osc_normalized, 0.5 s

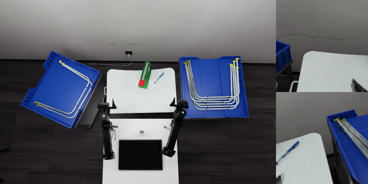R 236 -350 187, 94 -10 -31, -16 -97 -18, 80. L 244 295 224, 98 -7 -17, -6 -100 6, 88. Camera 6 3 1712, 20 1 -98, -3 -100 -2

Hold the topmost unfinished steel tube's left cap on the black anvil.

[0.005, -0.649, -0.108, 0.314, 0.216, -0.405, -0.51, 0.000, 0.000, 0.000, 0.000, 0.000, 0.000, -1.00]
